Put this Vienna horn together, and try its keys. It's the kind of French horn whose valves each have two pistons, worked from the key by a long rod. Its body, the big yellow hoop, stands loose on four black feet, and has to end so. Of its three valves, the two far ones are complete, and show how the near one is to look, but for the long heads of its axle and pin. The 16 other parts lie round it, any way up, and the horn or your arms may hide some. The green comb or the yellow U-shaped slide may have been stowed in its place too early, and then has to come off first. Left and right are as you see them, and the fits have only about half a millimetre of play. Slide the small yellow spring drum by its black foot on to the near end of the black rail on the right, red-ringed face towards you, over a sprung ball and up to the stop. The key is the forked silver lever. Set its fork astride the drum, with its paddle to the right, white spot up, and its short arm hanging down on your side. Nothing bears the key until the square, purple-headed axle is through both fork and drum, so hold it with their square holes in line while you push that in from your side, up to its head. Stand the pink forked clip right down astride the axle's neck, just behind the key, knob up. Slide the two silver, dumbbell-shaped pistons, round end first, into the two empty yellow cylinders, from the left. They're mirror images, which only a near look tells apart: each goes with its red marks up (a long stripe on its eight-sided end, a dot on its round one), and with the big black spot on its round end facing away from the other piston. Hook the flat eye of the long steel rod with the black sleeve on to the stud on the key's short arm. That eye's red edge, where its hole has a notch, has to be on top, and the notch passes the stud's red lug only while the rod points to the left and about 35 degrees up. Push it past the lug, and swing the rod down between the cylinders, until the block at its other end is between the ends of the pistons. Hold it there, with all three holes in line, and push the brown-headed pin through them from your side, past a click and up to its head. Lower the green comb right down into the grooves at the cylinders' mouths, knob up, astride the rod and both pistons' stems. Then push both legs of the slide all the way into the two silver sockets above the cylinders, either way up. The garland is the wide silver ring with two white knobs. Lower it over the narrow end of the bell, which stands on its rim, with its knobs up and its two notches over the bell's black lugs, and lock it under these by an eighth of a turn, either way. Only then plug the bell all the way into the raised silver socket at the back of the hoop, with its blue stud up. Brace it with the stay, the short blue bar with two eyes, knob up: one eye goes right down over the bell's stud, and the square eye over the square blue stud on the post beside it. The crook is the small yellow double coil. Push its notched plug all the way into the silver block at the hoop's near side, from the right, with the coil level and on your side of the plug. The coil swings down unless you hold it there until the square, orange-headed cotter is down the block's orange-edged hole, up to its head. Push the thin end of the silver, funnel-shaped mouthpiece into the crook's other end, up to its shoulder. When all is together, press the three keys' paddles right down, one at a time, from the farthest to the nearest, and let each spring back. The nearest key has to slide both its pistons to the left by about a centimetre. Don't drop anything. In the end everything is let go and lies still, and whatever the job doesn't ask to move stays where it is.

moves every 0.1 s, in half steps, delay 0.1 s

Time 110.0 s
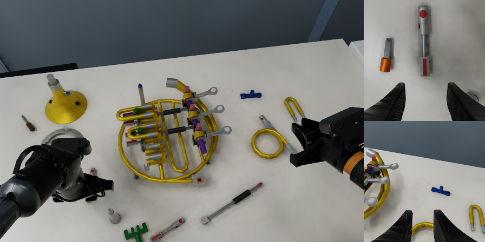C556 R562636338461541583590499543021 L442672311499599513600501504043

L495518503
L493512503
L494510501
L492512499
L492510499
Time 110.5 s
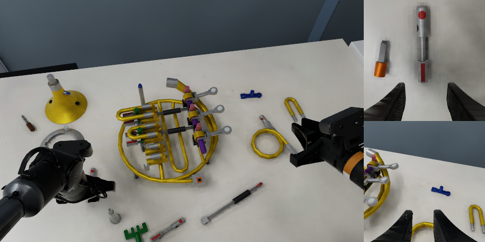C556 R562636338461541583590499543021 L442675311499599514600500506043

L494506499
hold
hold
hold
L500514500
L500524502
